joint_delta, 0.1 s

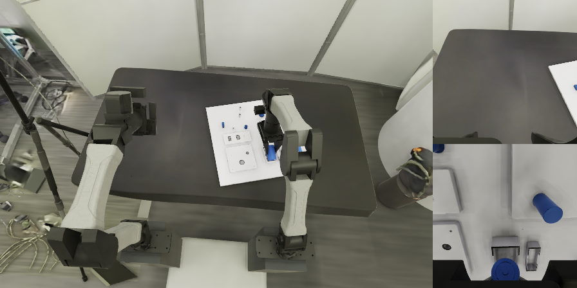R joints 7 128 106 -77 1 -4, 349 -212 58, -15 -4 -99, 19 -98 1, 30. L joints 0 72 71 -41 0 1, 337 249 232, 75 0 -66, -1 -100 -1, 73. Camera -95 -15 934, 47 2 -88, 5 -100 0

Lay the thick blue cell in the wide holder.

R501561547480503501494
